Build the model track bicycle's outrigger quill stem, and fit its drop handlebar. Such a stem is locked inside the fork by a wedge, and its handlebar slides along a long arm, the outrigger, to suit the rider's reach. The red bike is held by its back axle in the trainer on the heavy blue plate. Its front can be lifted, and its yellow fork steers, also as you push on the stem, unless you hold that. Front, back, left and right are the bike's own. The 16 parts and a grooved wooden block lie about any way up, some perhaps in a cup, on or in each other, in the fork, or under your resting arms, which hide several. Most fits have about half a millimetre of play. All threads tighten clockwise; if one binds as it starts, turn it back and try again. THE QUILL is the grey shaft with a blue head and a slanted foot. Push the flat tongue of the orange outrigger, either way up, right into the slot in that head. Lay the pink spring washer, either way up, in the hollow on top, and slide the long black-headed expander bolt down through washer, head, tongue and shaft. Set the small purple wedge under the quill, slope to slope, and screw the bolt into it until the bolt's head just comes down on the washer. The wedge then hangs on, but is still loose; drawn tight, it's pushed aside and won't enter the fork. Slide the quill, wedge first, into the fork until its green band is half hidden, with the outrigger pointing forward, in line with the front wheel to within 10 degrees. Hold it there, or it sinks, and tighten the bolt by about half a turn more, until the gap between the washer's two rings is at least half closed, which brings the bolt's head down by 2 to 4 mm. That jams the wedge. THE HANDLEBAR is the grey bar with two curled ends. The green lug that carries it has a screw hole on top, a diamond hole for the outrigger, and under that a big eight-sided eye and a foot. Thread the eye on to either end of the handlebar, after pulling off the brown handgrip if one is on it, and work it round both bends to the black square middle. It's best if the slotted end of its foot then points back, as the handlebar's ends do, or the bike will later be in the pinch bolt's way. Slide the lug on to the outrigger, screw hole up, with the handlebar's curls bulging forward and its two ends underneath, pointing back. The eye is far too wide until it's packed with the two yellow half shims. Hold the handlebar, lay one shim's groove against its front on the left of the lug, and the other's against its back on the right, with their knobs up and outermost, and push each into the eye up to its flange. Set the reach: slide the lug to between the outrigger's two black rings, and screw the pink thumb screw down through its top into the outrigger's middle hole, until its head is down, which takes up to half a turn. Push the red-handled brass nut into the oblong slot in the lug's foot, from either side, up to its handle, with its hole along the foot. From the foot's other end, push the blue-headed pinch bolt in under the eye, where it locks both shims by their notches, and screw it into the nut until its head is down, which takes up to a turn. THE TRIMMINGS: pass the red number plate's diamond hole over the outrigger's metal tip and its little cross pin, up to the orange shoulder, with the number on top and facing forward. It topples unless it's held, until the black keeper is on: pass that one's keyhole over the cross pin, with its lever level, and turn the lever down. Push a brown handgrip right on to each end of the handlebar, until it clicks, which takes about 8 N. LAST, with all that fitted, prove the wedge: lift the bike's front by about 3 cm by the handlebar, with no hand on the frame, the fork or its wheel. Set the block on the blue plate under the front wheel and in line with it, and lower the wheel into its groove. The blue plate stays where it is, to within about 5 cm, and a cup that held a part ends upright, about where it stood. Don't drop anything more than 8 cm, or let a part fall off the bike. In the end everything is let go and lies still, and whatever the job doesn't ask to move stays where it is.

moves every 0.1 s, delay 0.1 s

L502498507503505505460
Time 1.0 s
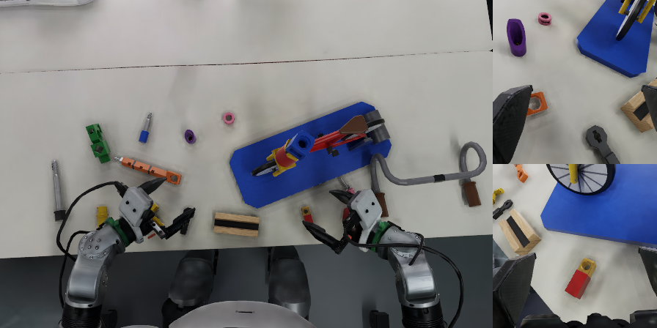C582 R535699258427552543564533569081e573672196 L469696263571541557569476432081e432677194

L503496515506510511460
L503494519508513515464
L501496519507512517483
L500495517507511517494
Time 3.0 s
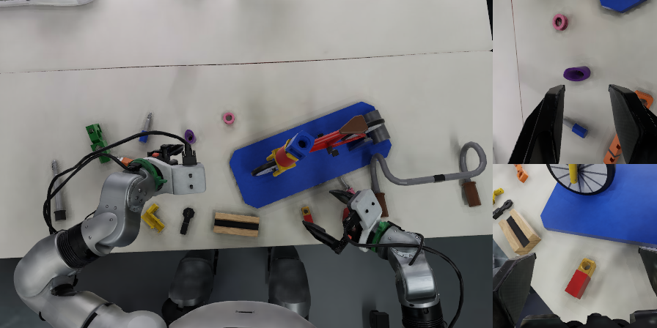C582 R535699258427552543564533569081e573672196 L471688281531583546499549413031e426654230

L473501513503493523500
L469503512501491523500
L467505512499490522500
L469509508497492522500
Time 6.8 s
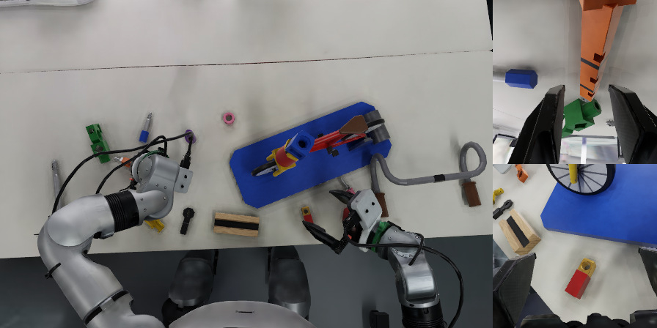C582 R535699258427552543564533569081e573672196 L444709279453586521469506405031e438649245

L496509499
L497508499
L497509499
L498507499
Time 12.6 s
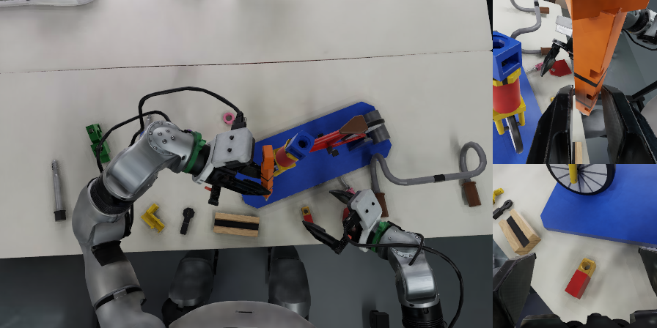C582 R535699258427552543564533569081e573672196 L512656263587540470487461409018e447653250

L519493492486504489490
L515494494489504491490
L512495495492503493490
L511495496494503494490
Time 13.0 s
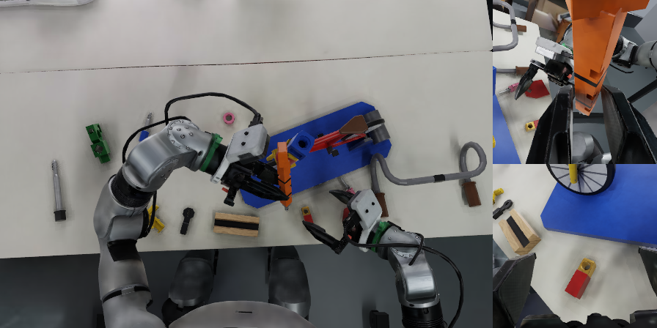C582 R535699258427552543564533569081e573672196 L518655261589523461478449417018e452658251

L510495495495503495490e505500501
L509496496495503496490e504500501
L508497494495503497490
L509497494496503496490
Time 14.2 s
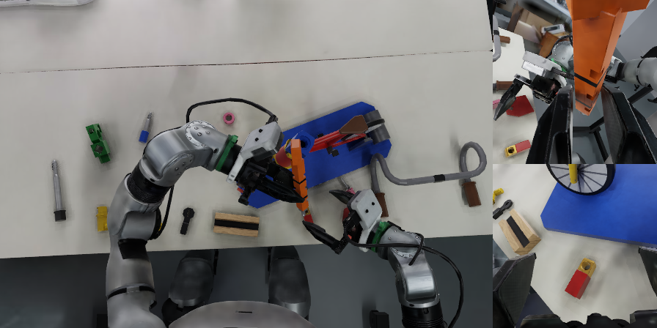C582 R535699258427552543564533569081e573672196 L524654260590511457471442424018e456660251

L501499497
L500499498
hold
hold
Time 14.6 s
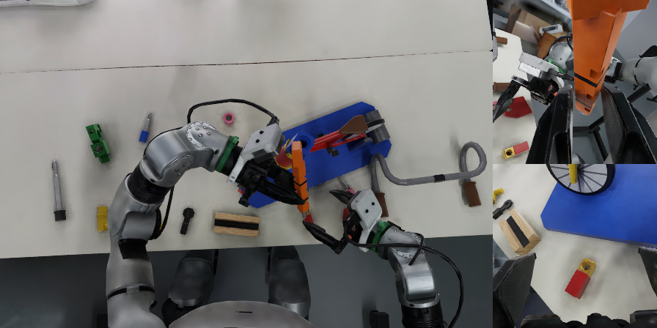C582 R535699258427552543564533569081e573672196 L524654259589511456470442424018e456660251

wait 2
R506494505506498495460
R512488509511497490460
R516483512515495486463
R515480513517495485482
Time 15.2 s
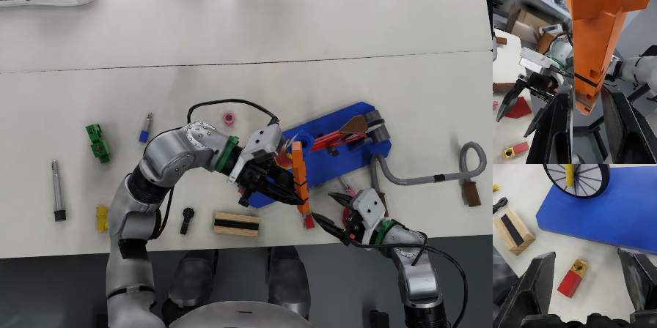C582 R537697260429554545565524572043e574671196 L524654259589511456470442424018e456660251

R514479512517494485493
R513478511517494485500
R512478511516493484500
R511477511516493484500
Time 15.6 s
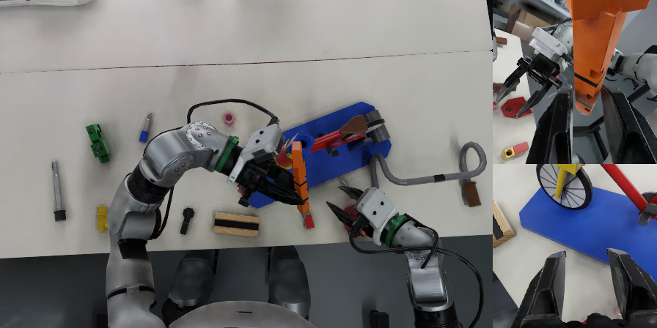C582 R542691264435557551561499579031e577667197 L524654259589511456470442424018e456660251

R509477511516493484500
R508475511516493484500
R507474511517493484500
R507473511517494484500
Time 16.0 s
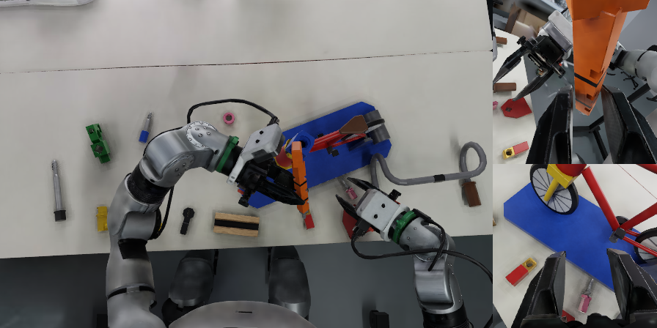C582 R545683267441559555551475582031e579663198 L524654259589511456470442424018e456660251

R505473511517494485500
R505471511517494485500
R504470511518494485500
R503468511519495485500
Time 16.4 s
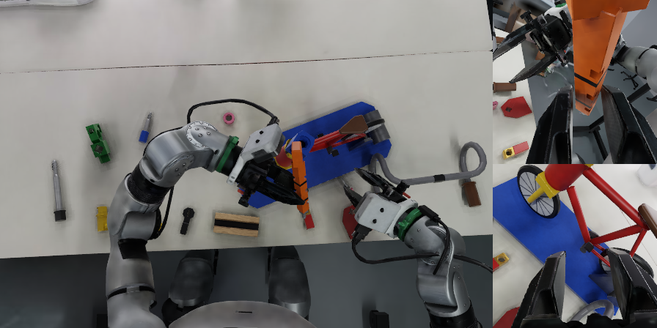C582 R546675270446558561538452579031e580660200 L524654259589511456470442424018e456660251

R502466512519496486500
R502464512520497487500
R502463513521497488500
R502462512521498488500
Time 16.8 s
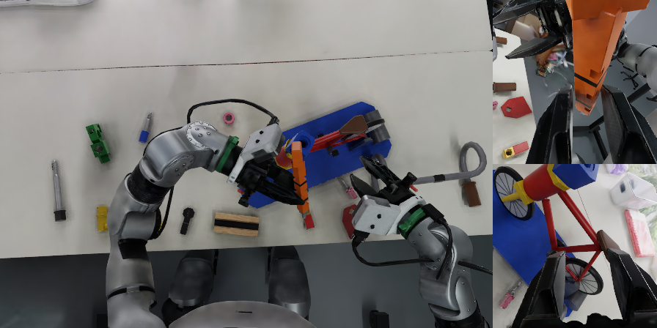C582 R546664274450551570525431568031e581657202 L524654259589511456470442424018e456660251

R501462511521498488500
R502462510521498489500
R502464509520498488500
R503466508520498487500
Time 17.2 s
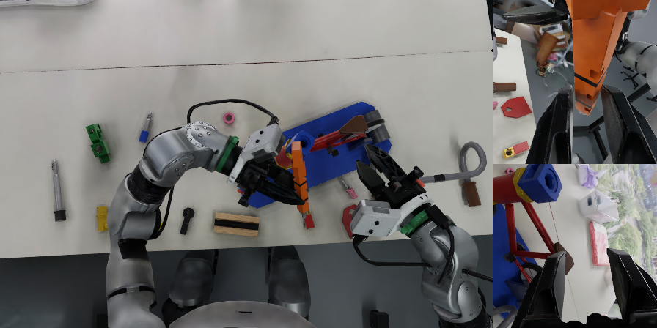C582 R545652277453540578512414551031e582655204 L524654259589511456470442424018e456660251

R503470507518499486500
R503472506518499485500
R502475504517498484500
R502478503516498483500
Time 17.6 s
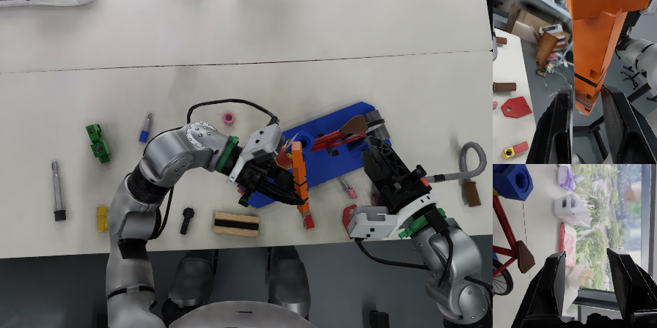C582 R544643279455531584494405532031e582652205 L524654259589511456470442424018e456660251

R501481503515498482500
R501482502514498482500
R500485501514498482500
R499486501513498481500
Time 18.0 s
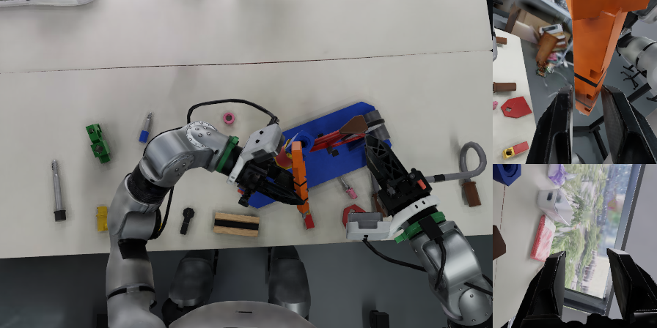C582 R543638279456527586473405516031e583650206 L524654259589511456470442424018e456660251

R498488500513497481500
R496489500513496481500
R496491499512496482500
R495492498512496481500
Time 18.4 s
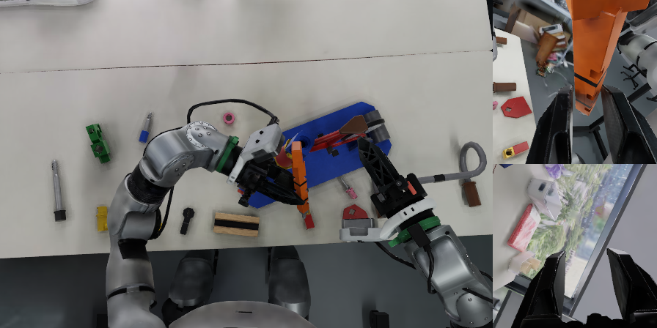C582 R541635278457525587451413501031e583648206 L524654259589511456470442424018e456660251

R493493497512495482500
R491494496511493481500
R489497495511492482500
R488498494510491482500
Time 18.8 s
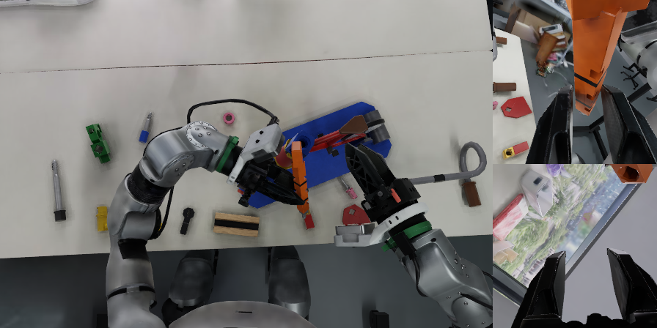C582 R536635276454525585432428484031e583646207 L524654259589511456470442424018e456660251

R488500493510490483500
R486502491509489483500
R486505489508488483500
R486506488507488483500
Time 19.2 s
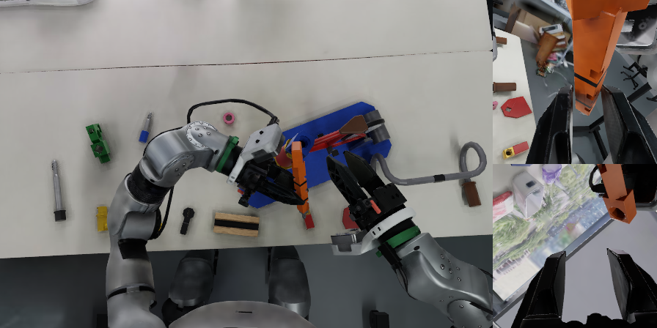C582 R531636273448526581424443469031e583645207 L524654259589511456470442424018e456660251

R487508488506488485500
R489508489505489487500
R492506491504491490500
R495505494503493492500
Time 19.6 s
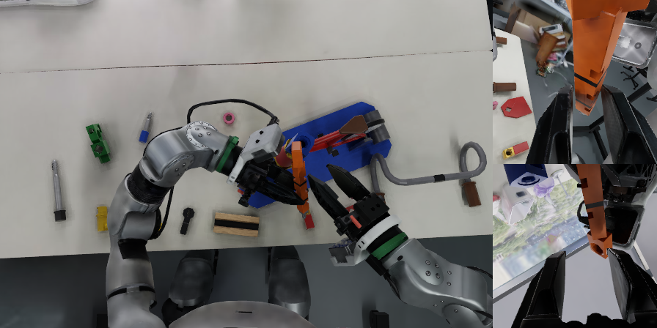C582 R526640268440532574421459454031e583644208 L524654259589511456470442424018e456660251

R497503495503495494500
R498503496502496494500
R498502497502496495500
R498502498502497495500
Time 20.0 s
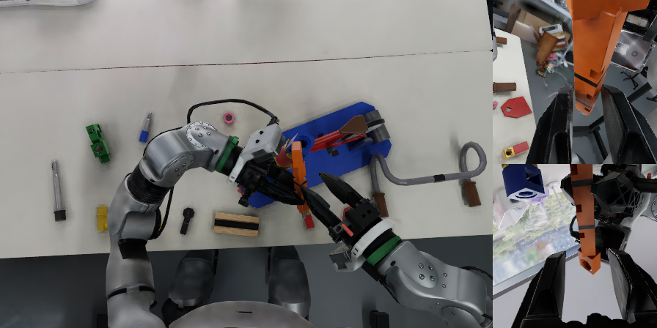C582 R524642265437535569422466447031e583643208 L524654259589511456470442424018e456660251

R499502498501497496500
R500502498501498497500
hold
R502498502
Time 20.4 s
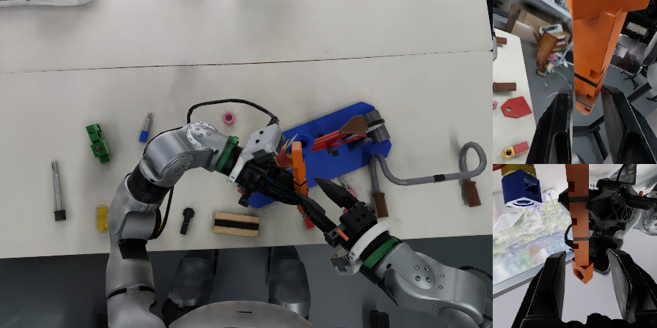C582 R523644263436538566423470443031e583643208 L524654259589511456470442424018e456660251

R502496503
R502496504
R502496504
R502496504
R502497503
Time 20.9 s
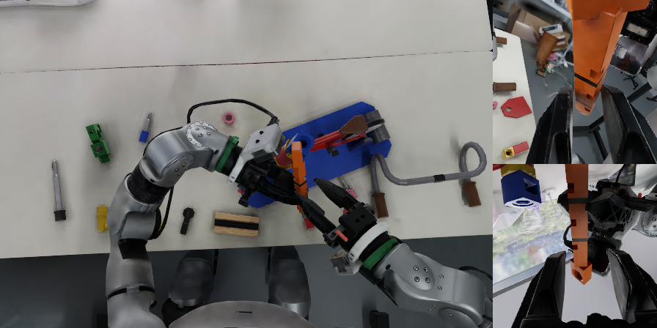C582 R523644263436538566423471443031e583643208 L524654259589511456470442424018e456660251

R502498502
R501499502
hold
hold
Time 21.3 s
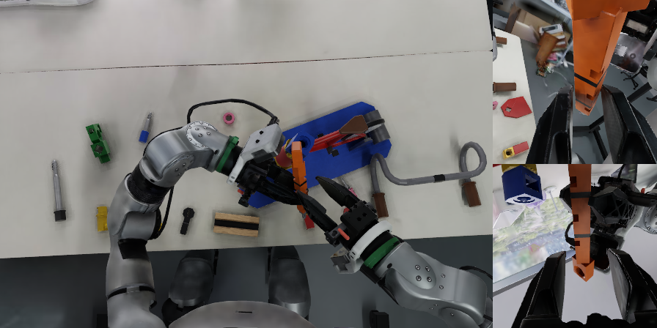C582 R523643264436537567423470443031e583643208 L524654259589511456470442424018e456660251

hold
hold
R497502505499499500500
R494503510498498500500
R493504512
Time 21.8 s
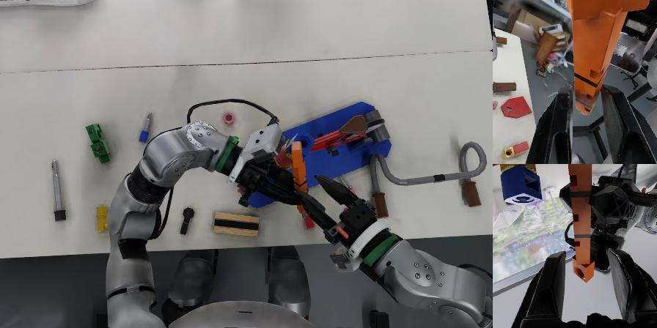C582 R523643265436538566424470443031e583641208 L524654259589511456470442424018e456660251

R496503509
R496503507
R495503506
R494503506
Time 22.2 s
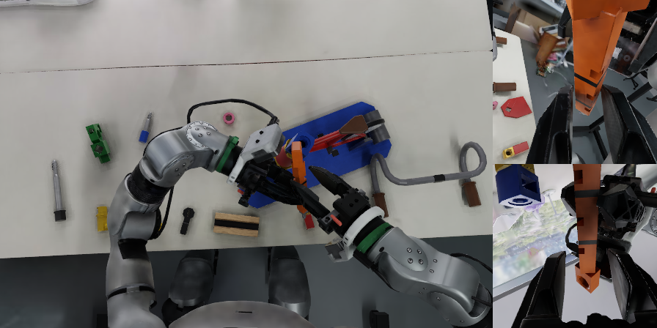C582 R521645268435539565424469443031e582637209 L524654259589511456470442424018e456660251

R494503504
R494503504
R494503504
R495501502
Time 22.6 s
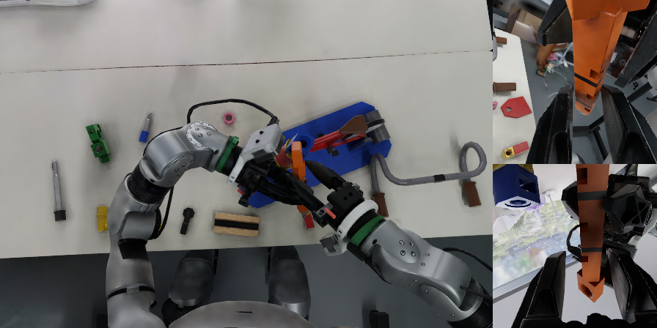C582 R519646270435539566424469443031e581633210 L524654259589511456470442424018e456660251

R497500500
R498500499
R498500498
R498500498
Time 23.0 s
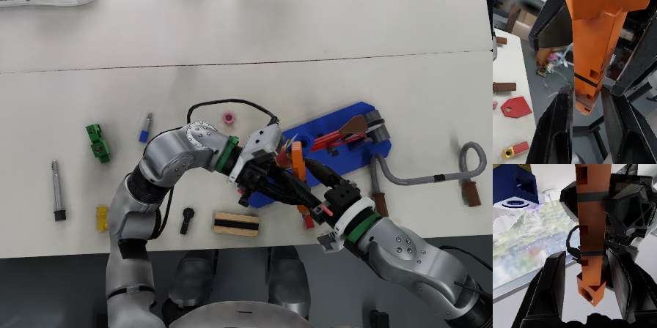C582 R519646271435539566424469443031e580631210 L524654259589511456470442424018e456660251

hold
hold
hold
R500499500500499500470
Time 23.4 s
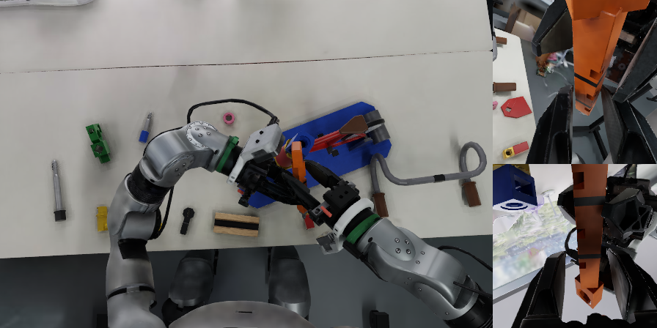C582 R518646270435539565424469443031e580631210 L524654259589511456470442424018e456660251

R500499500500499500470
R500499500500500500485
R501500501500500500488
R501500501500500500488
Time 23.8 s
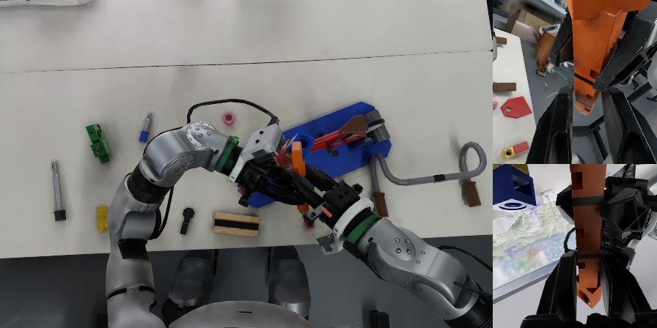C582 R518646270435539565424469443014e580631210 L524654259589511456470442424018e456660251

R500500501500500500488
hold
hold
hold
hold
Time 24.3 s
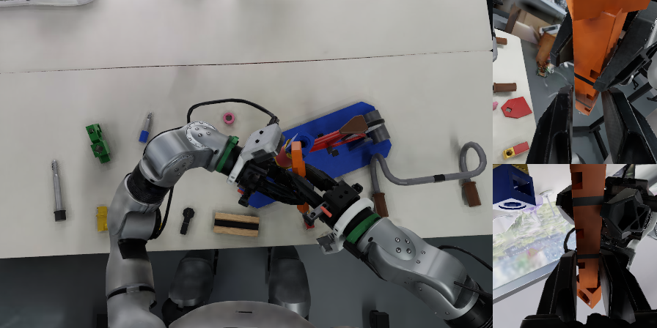C582 R518646270434539565425469442014e580631210 L524654259589511456470442424018e456660251

L500501500500500500514
L500501500500500500510
L501500500500500500507
hold
hold
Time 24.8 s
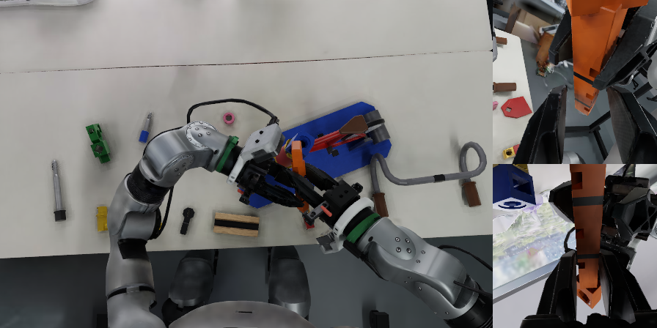C582 R518646270435539565424469442014e580631210 L524654259589511456470442424027e456660251

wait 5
R506493507503497506490 L495500503
R511486515507494513490 L490499505
R516487517507493518490 L483498509
R516491513506493519490 L479497511
R511495506504494517490 L472496516501496500500
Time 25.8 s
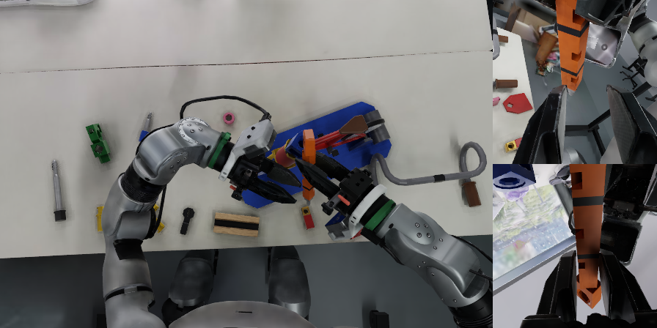C582 R522643275425524562434461436014e582636210 L520653261589511456470442425027e453658251

R507498501503495515490 L468496520501492501500
R503499498502496514490 L467495521501490501500
R501499495502496515490 L466492520498489501500
R498499492502496516490 L464488518496487501500
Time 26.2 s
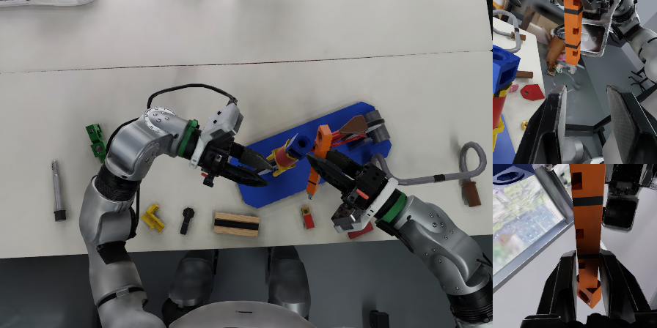C582 R525643276420507559446451432014e583644209 L509652268592513464478441422027e447655250

R497498491501496514490 L468489514495488502500
R494497488502495516490 L490485498495499497500
R492497485502494519490 L509483484495509494500
R490498482503493521490 L519480474501516495500
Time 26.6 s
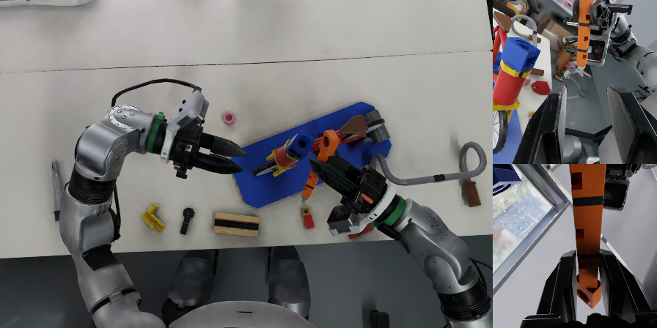C582 R525643274418491557458441431014e582652207 L501649271595512472485437424027e442652248

R488497480503492521490 L519480471507518497500
R486497480503491521490 L512487480506512499500
R486496480503491521490 L504496491503505500500
R486497481502491520490 L500499498e496494499
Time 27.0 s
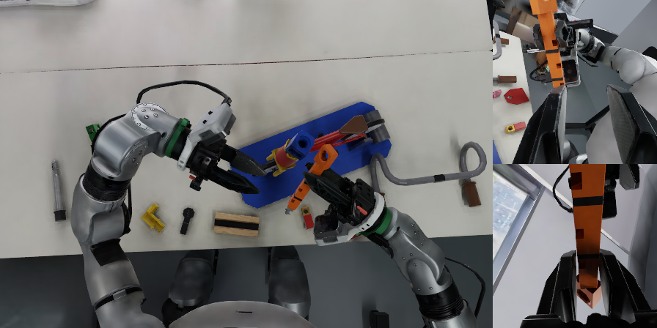C582 R522644269420469551479434428014e579663205 L507643263589511457470442424027e446650250

R487497482501490521490 Le496494499
R488499485499490521490
R489499487498490521490
R490502492496491520490
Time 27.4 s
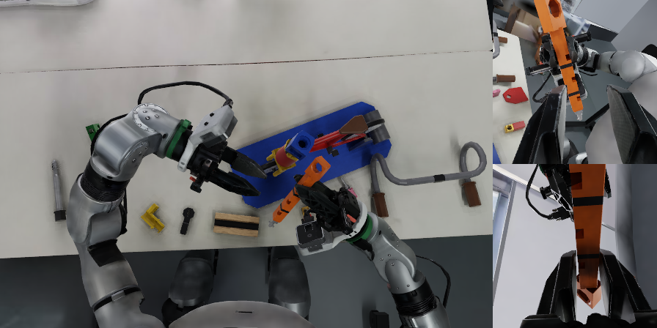C582 R519644265426450545502431427014e574672204 L507643262589512456470442424027e446649250

R491503493494491520490
R492505496493492520490
R493505497492492521490
R494506499491492521490
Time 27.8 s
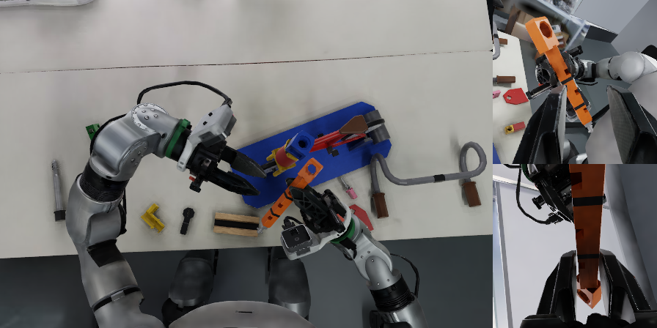C582 R517647265436438545523429434014e568679204 L507643262589511456470442424027e445649250

R494507500490491521490
R494508500489491520490
R494509501489492520490
R494509501489492521490
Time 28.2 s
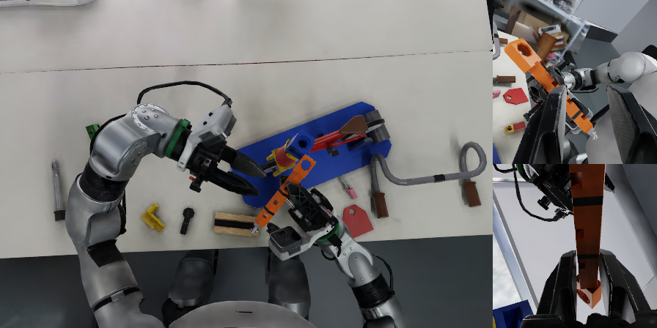C582 R516652267448431550543428446014e563683204 L507643262589511456470442424027e445649250

R494510502489493521490
R495504499493494514490
R495502498494495513490 Le497495499
R495501498495495513490 Le497495499
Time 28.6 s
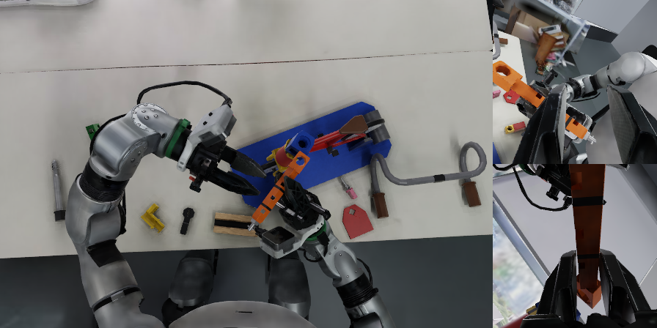C582 R515657269458430558557430457014e558686204 L507643263589511456470442424027e445649250

R495503499494495514490
R495500497496495510490
R495499497497496510490
R495499497497496511490
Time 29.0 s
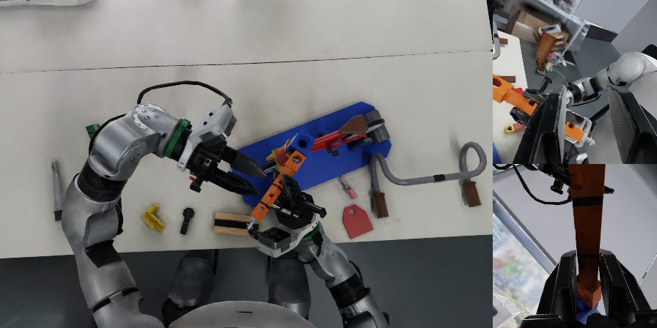C582 R514660270464430562565433463014e556687203 L507643262589511456470442424027e445648250

R495500497496496512490
R494500497496495511490
R495497496498496509490
R495497496499497506490
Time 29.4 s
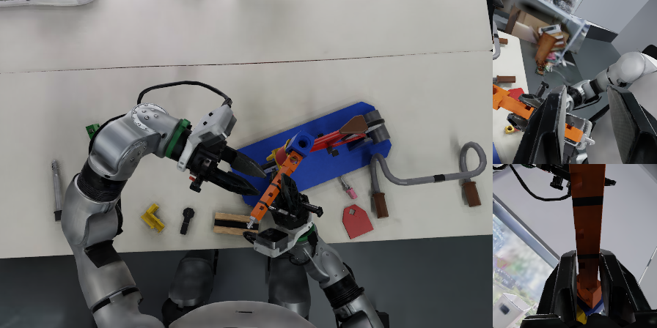C582 R514662270469431565571438468014e554688203 L507643262589511456470442424027e445648250

R497494496500498504490
R497493496501498504490
R498493496501498504490
R498493496501498504490
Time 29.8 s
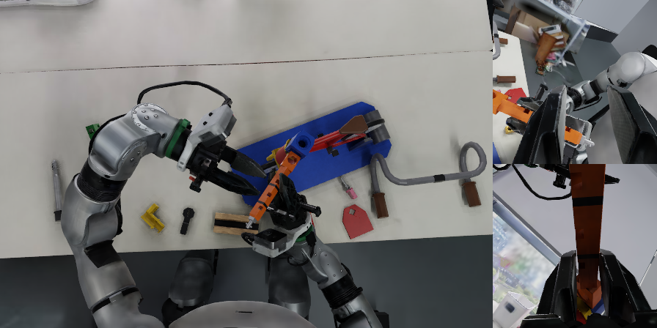C582 R513662270469431566572438469014e553688203 L507643262589511456470442424027e444648250

R498493496501498503490
R498495497
R499497498
R499499499
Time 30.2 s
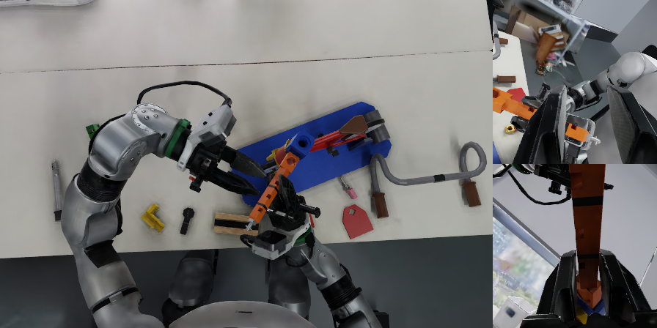C582 R513661269470430565574440470014e553689203 L507643262589511456470442424027e444648250

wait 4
R501500502501501499490
R502500503
R501500502
R501500502
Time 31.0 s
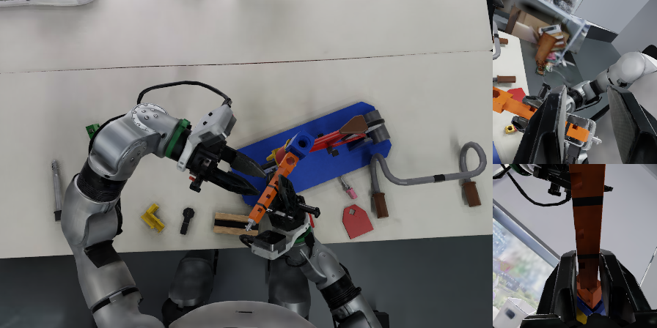C582 R513660270470430565574440470014e553689203 L507643262589511456470442424027e444648250

hold
hold
hold
hold
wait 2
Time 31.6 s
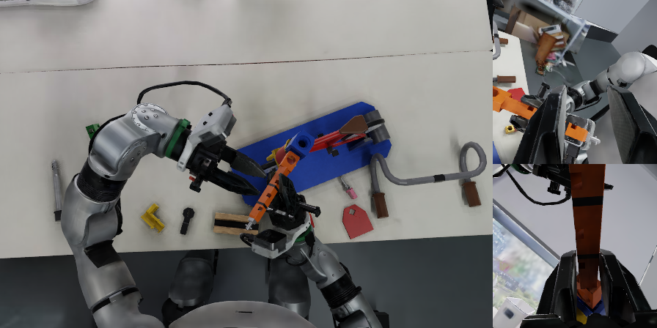C582 R513660270470430565574440469014e553689204 L507643262589511456470442424027e444648250

hold
R501500501500501500490
R501500501500501501490
R501500502
R501500502
R501500502
R502500502
